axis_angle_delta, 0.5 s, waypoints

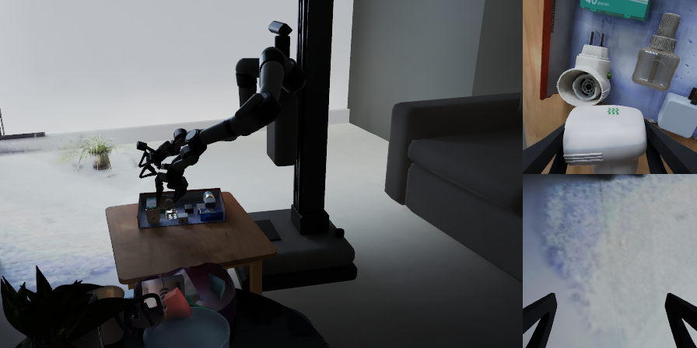R 600 -281 37, 76 -14 -64, 0 -98 22, 89. L 517 223 93, 34 -10 -93, -93 -18 -32, 57. Base. Camera 572 1972 820, -21 -91 -34, -97 23 0

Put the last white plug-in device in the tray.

right position: 0.0 0.0 0.0
left position: -3.7 -13.0 -0.5; rotation: -0.02 -0.13 -0.99 17.3; gripper: 4.1
base: 0.0 0.0 0.0
